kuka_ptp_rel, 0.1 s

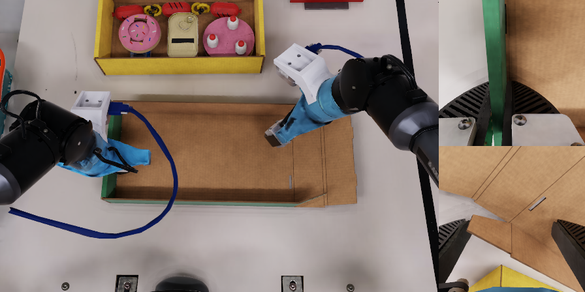R joints 13 104 -67 12 45 -35, 365 -165 178, 19 19 -96, -66 75 2, 95. L joints -26 96 -56 2 53 -26, 268 166 170, 5 0 -100, -2 -100 0, 10. Camera 122 -29 834, 27 1 -96, 0 -100 -1

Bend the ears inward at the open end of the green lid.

R: PTP_REL {A1 1.45, A2 -2.16, A3 3.19, A4 -1.01, A5 -1.41, A6 3.62}
R: GRIP(95.6)
L: GRIP(0.0)
